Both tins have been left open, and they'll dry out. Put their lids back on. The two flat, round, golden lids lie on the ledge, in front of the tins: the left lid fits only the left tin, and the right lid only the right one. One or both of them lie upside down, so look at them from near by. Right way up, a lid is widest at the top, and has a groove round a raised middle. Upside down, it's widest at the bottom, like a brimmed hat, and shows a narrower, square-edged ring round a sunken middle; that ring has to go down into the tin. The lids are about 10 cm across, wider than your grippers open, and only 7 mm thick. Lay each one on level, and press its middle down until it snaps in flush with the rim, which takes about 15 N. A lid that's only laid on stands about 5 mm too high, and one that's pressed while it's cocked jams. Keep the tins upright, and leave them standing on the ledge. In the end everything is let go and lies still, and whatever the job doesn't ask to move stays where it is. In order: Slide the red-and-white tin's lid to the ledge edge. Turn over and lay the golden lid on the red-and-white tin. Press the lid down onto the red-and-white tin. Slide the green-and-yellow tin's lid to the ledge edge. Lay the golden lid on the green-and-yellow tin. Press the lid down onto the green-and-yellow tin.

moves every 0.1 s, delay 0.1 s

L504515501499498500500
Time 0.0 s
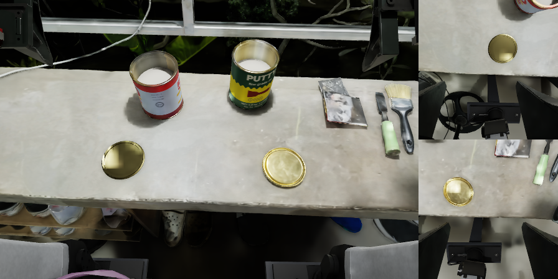C561 R567573321500588548600499501087 L429570322499586550600500502087

L507531502498495500500
L513552503498491500494
L517563501498488500494
L518570499498485499492
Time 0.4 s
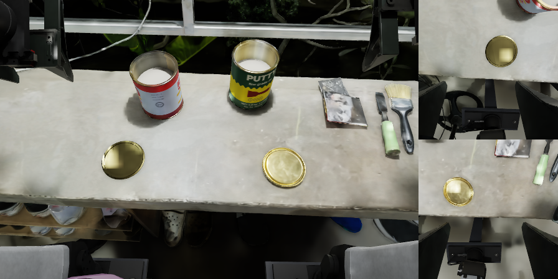C561 R567573321500588548600499501087 L432585324498588547600500505084

L517572499497483499500
L516573500497482500494
L517572501497482500500
L514563502498483500495
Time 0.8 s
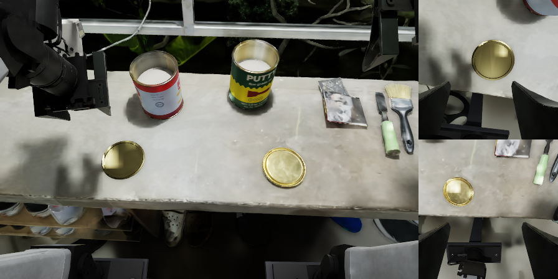C561 R567573321500588548600499501087 L439611325493590543598500518076

L511557502497484500500
L507541501498487500500
L505528501499490501500
L502513502500493501500
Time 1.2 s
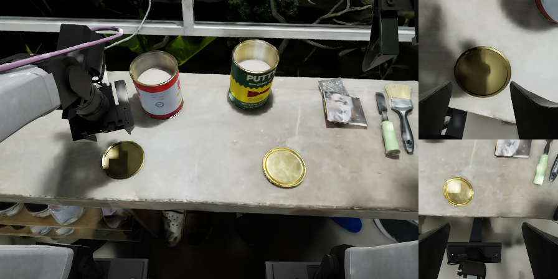C561 R567573321500588548600499501087 L443630325487592538595501530072

L500505503501496501500
L499501503
L500500503
L500500502
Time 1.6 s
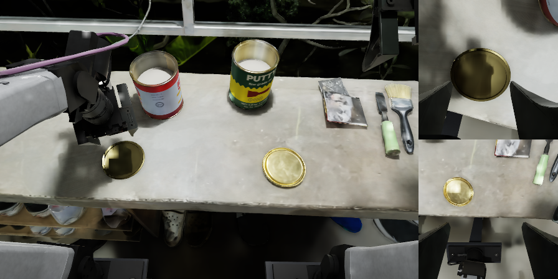C561 R567573321500588548600499501087 L443632325486592537594501534072

L500500502
hold
hold
hold
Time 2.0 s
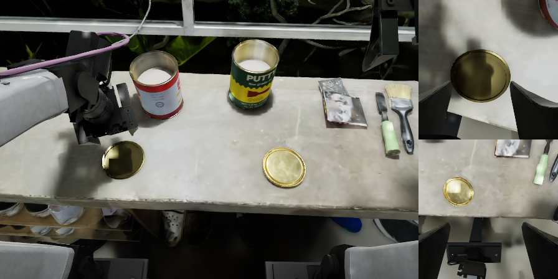C561 R567573321500588548600499501087 L443632325485591538594501534072

hold
L497512507
L493523515
L491530514
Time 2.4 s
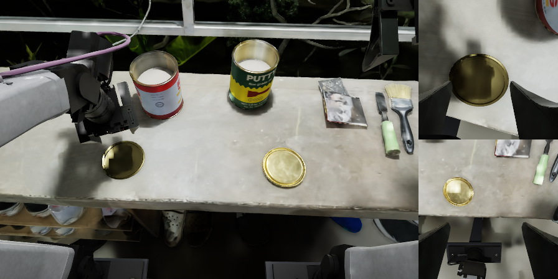C561 R567573321500588548600499501087 L444634328485590540594501534072

L489530510497501500500
L491522506
L494517503
L497514500
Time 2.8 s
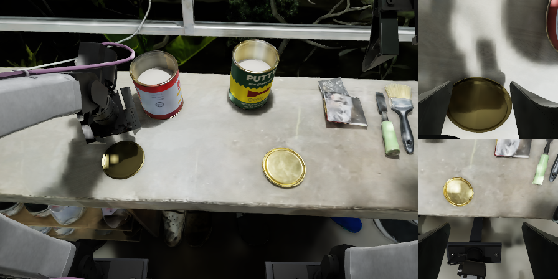C561 R567573321500588548600499501087 L441643332484591539593502536072

L498514499
L499510494
L501505491
L502502484498504498500
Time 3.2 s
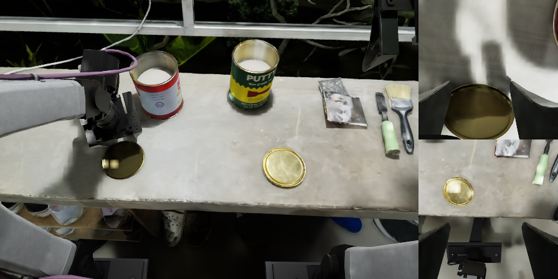C561 R567573321500588548600499501087 L441647332484591539594502535072

L503502476497506498500
L504502470495509498500
L504502468494512499500
L505501467494513499500
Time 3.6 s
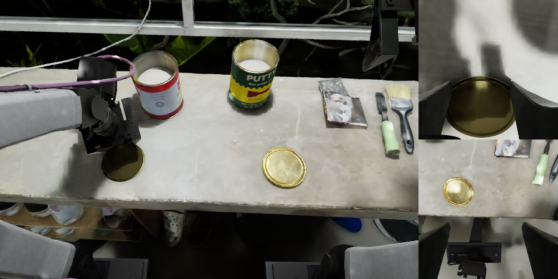C561 R567573321500588548600499501087 L441647325486591538595501532072

L506501466494514498500
L506501468495514498500
L506501472496513498500
L506501476496512498500
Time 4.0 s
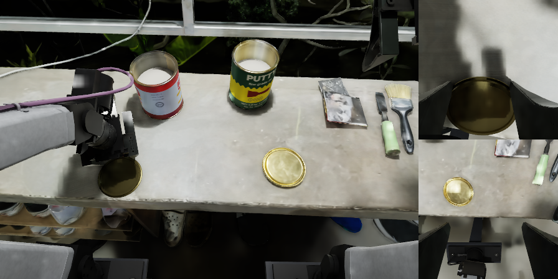C561 R567573321500588548600499501087 L442647318489593536597502524072

L506501483496510499500
L505500486497509499500
L505500486497508498500
L505501484497508498500
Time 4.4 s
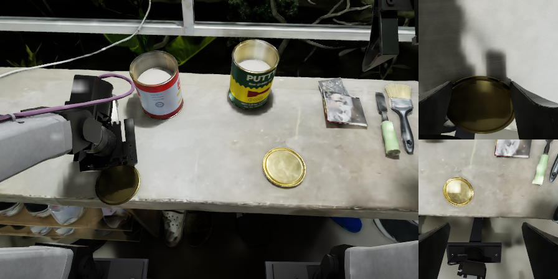C561 R567573321500588548600499501087 L443647314491593535598503518072

L505500485497507498500
L505500485497507498500
L504500485497507498500
L504500488498507498500
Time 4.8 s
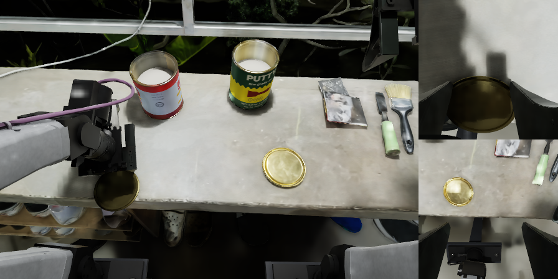C561 R567573321500588548600499501087 L443647310493594534599502515072

L504500492498506498500
L504500494499505499500
L503500494499504499500
L503500494499504499500
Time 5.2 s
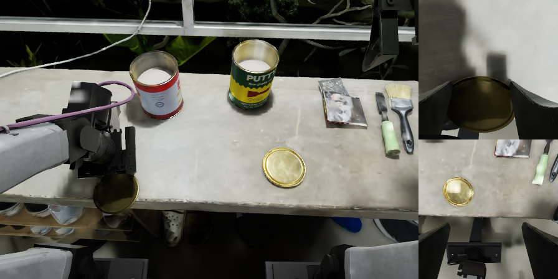C561 R567573321500588548600499501087 L443647309494594533599502512072

L503500495498503498500
L502500496499503499500
L502500498
L502500498
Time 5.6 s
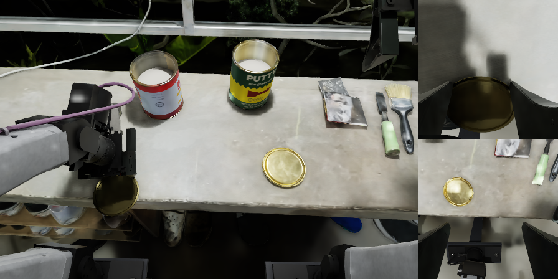C561 R567573321500588548600499501087 L444647308495594533599502510072

hold
hold
hold
hold
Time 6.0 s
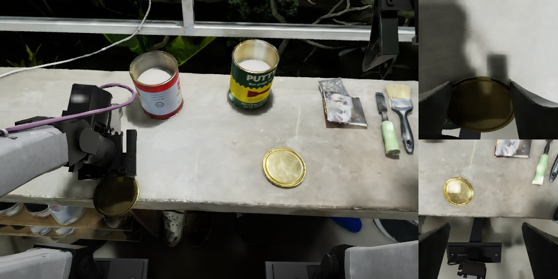C561 R567573321500588548600499501087 L444647308496594533600502509072

L501494510503500499500
L502488520507500499500
L502476527510499499500
L502465533513499499500
L504461525513504504500
L505464513511509511500
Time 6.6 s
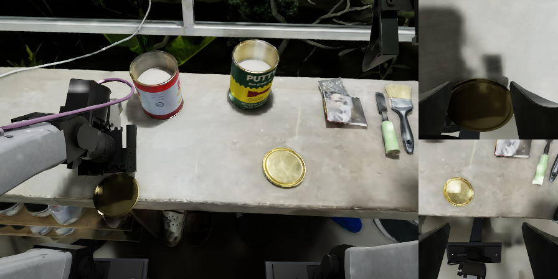C561 R567573321500588548600499501087 L445643310497593536600500508072

L504472501508513516493
L499475500507513520493
L497479499508513522493
L496482497508513523500
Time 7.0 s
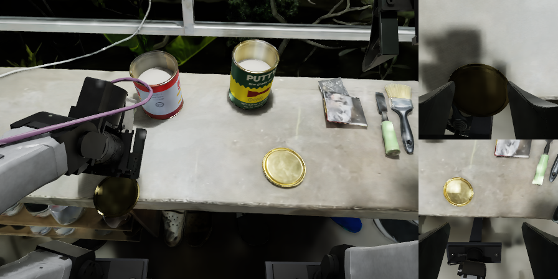C561 R567573321500588548600499501087 L449638307492592539599513491065

L496485494508513524494
L495490489506513526495
L494492487506513527494
L494492488507513526500
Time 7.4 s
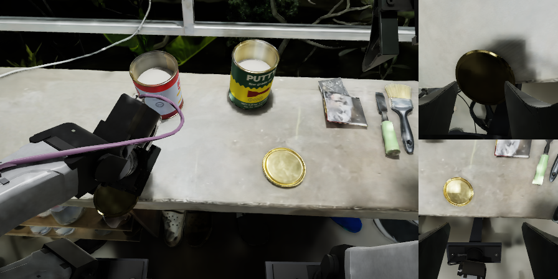C561 R567573321500588548600499501087 L452635301481588544589534470057

L495492489508512525494
L497492489509512524500
L499493489509511524494
L500494489510511523500
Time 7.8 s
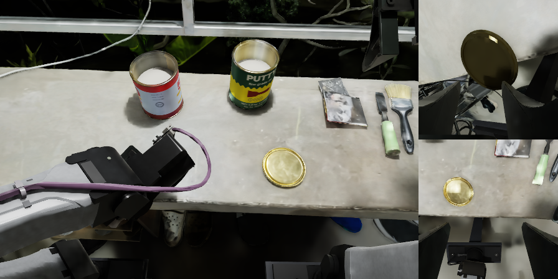C561 R567573321500588548600499501087 L453635293468580551564558449050

L502494491511511521494
L504495491511511519500
L505499494510508514500
L506503498510505508500
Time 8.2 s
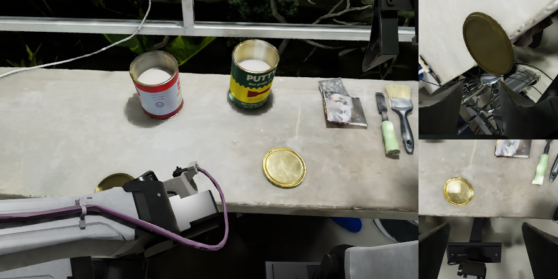C561 R567573321500588548600499501087 L453635287460571558539571441044

L504505502509501503500
L502506505508499500500
L502503506507498499500
L503500507507499499500
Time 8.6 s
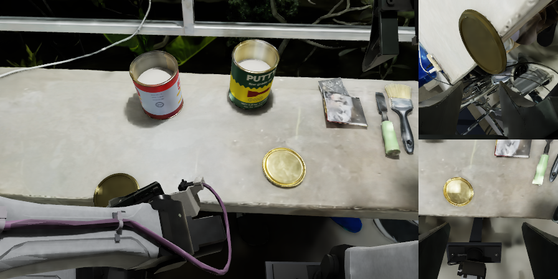C561 R567573321500588548600499501087 L454637285457567561533574442044

L504498507506499499500
L504497507506500499500
L504497506506500498500
L504497506506500498500
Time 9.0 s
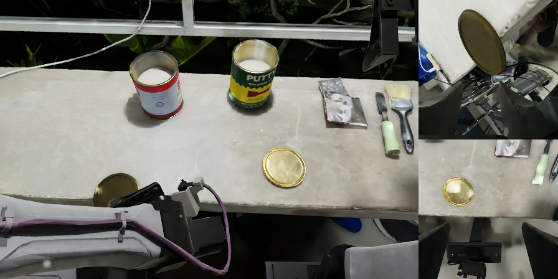C561 R567573321500588548600499501087 L453637286457566562533575442044

L504498506505499499500
L502498504503499499500
L502499503
L503499502
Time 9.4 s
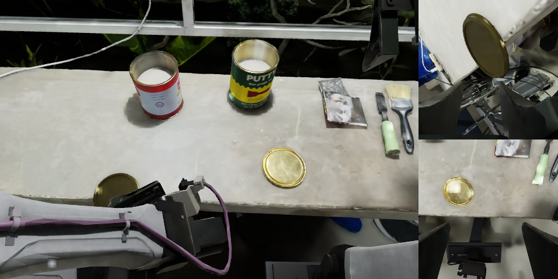C561 R567573321500588548600499501087 L454637287457564564533577445044

L503499501
L502499500
L502499500
L502499500
L502499500
L502499500
L503499500
L502500500
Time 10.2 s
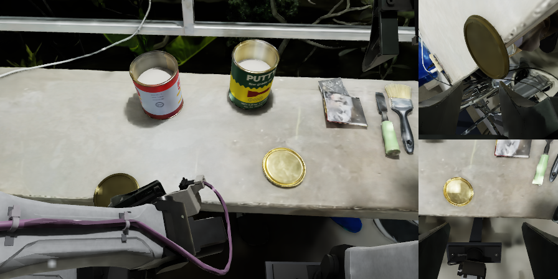C561 R567573321500588548600499501087 L454637287458563565533577446044

hold
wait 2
L499506499
L499513499
L496518498
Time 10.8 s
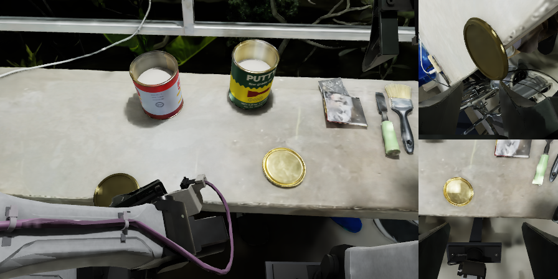C561 R567573321500588548600499501087 L456637287460564565535577447044

L490520497499500505500
L484519497498500507500
L483518499498500506500
L483512499498500506500
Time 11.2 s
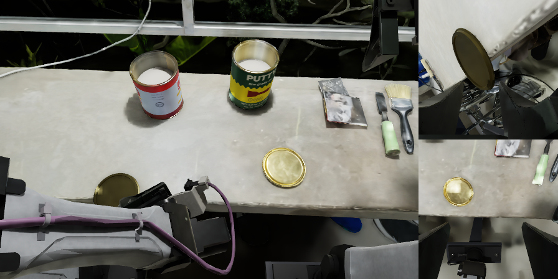C561 R567573321500588548600499501087 L457643288462565566539576448044

L482508501498501508500
L482507503498502508500
L482507504498502508500
L481506504498503509500
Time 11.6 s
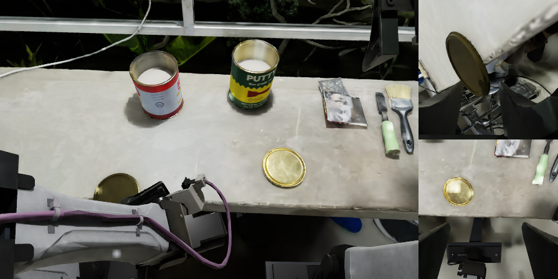C561 R567573321500588548600499501087 L456645289461565565541575448044

L482505505498503509500
L481504505498503509500
L483503503498503509500
L484502500498503509500
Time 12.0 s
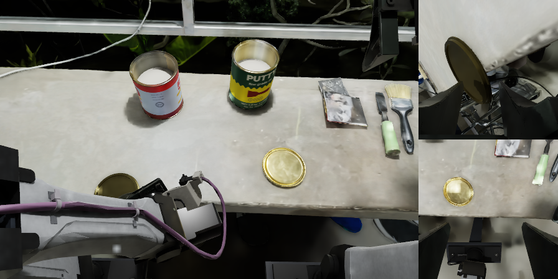C561 R567573321500588548600499501087 L454647291461566564540575448044

L486501499499503507500
L487501498499502507500
L487501498499502507500
L488501498499502506500
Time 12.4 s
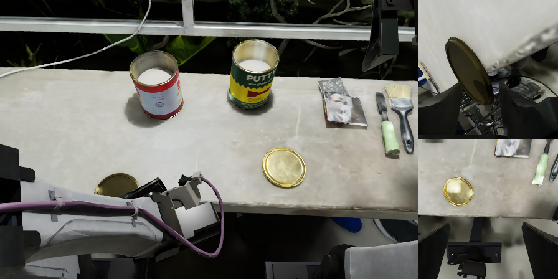C561 R567573321500588548600499501087 L454647291460565565538576447044

L490501498499501505500
L494501499500501504500
L497500500
L498501500
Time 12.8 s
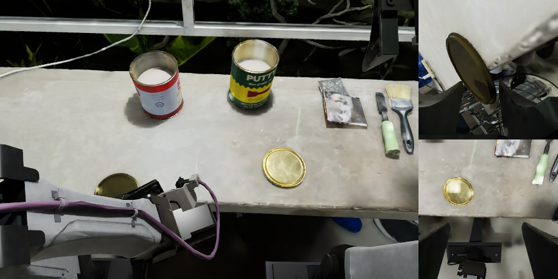C561 R567573321500588548600499501087 L451647291458564565534577446044

hold
hold
hold
hold
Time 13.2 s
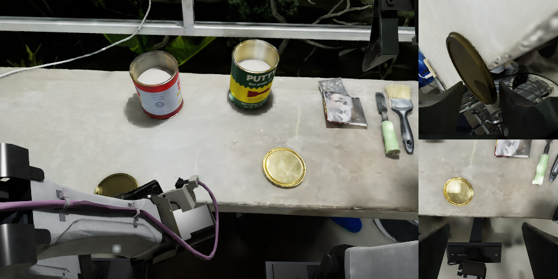C561 R567573321500588548600499501087 L451647291458563565533578446044

L500500499500500499460
L500500499499500499460
L500500500500500499477
L502505496496499497482
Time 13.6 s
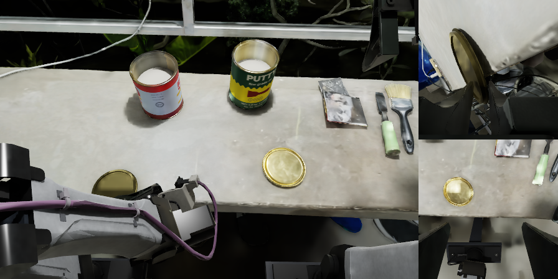C561 R567573321500588548600499501087 L450646292457560568530580448019

L502505495496499497483
L502505495496499497483
L503498495496498497490
L503491494496498497490
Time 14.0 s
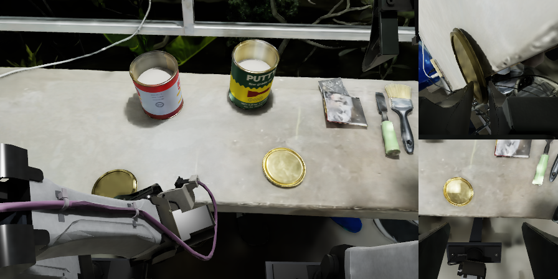C561 R567573321500588548600499501087 L450645292457560568530580448018

L502481499497499497490
L503475505498499495485
L501471512498499496487
L499469517498500497489
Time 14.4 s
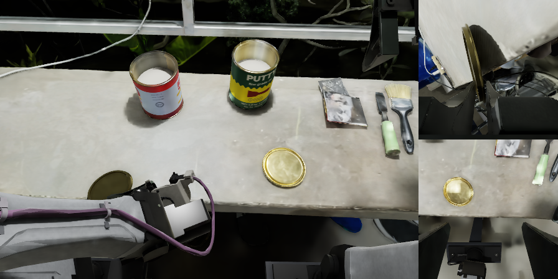C561 R567573321500588548600499501087 L448639292457562566532579447011

L501468518498501499492
L503465518498503501494
L504473515500503503495
L504478513503503504495
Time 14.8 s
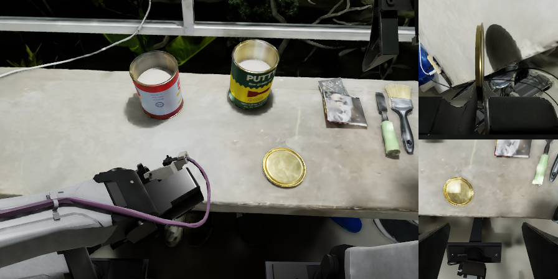C561 R567573321500588548600499501087 L447632295459567562538574444006

L501484510504502505495
L501485509505501504495
L501485510506501503495
L501485510506501503495
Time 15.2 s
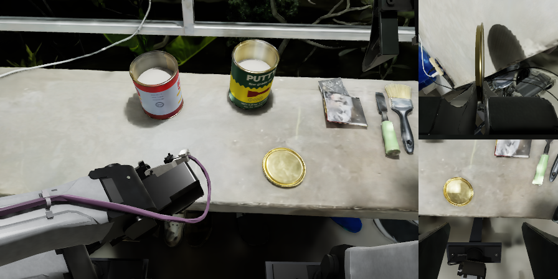C561 R567573321500588548600499501087 L448631296460568561536573442006

L500486509506500503495
L499489507505500503495
L498493505504500502495
L498496503
